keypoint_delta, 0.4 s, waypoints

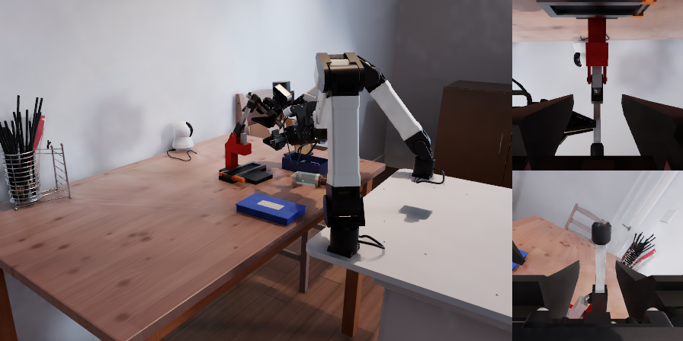R -20 293 1390, -65 0 -76, -66 -50 56, 44. L 48 357 1313, -73 28 62, -65 0 -76, 47. Camera 502, 0 33 94, 100 -1 0

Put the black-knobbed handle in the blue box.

R492501491503502498497498504 L500500500497500497503500503
